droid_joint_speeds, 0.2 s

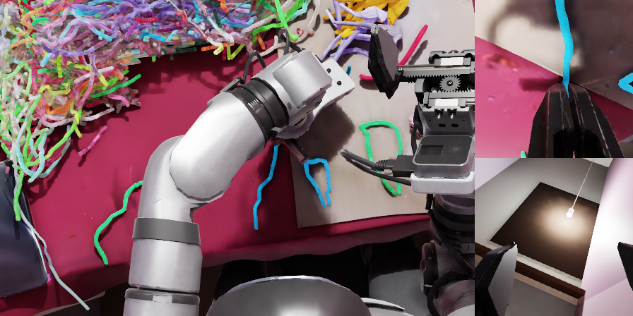R joints -27 -3 -11 -30 -13 -25 8, 257 -115 423, 39 26 88, -16 -92 35, 78. L joints -98 7 -103 43 -96 77 -8, 252 18 17, -13 9 -99, -84 -53 6, 3. Camera 130 -20 940, 11 11 -99, -10 -99 -12

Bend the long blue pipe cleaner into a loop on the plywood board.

[-0.03, -0.06, 0.02, 0.12, 0.02, -0.08, 0.03, 0.00, -0.33, 0.52, 0.24, -0.60, -0.25, 0.13, 0.24, 1.00]
